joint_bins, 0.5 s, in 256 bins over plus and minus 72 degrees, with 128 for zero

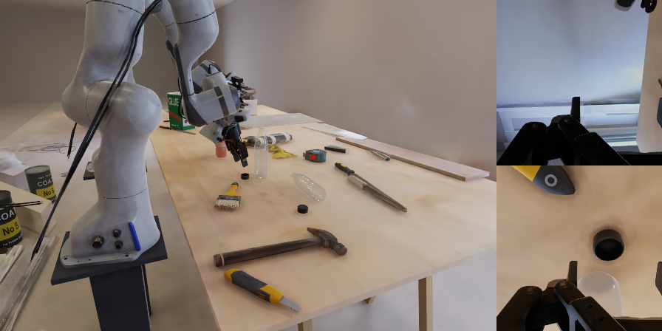R joints 37 14 -3 -142 -48 168 73, 417 6 71, 31 3 -95, -11 99 0, 65. L joints -18 8 31 -139 -89 86 57, 488 137 304, 16 -99 -4, 6 5 -100, 66. Camera 33 -1018 450, 35 87 -34, 93 -37 0

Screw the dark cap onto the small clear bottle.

128 128 128 128 128 128 128 190 128 128 128 128 128 128 128 190
